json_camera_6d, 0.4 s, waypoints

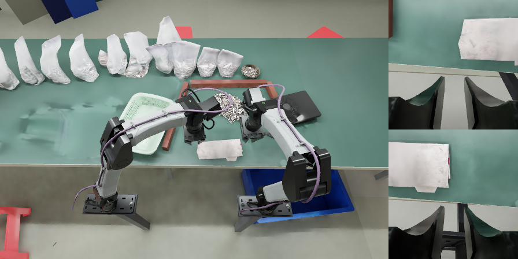R 222 40 933, 0 28 96, 100 -8 2, 26. L 1 48 928, 0 26 96, 100 -7 2, 26. Camera 943, -2 -50 -87
{"right": {"position": [0.222, 0.040, 0.933], "rotation": [-0.080, -0.957, 0.277, 0.997, -0.077, 0.023], "gripper": 0.026}, "left": {"position": [0.001, 0.048, 0.928], "rotation": [-0.076, -0.962, 0.263, 0.997, -0.073, 0.020], "gripper": 0.026}}

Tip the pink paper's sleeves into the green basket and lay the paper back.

{"right": {"position": [0.222, 0.040, 0.933], "rotation": [-0.080, -0.957, 0.277, 0.997, -0.077, 0.023], "gripper": 0.026}, "left": {"position": [0.001, 0.051, 0.931], "rotation": [-0.075, -0.959, 0.272, 0.997, -0.071, 0.025], "gripper": 0.026}}
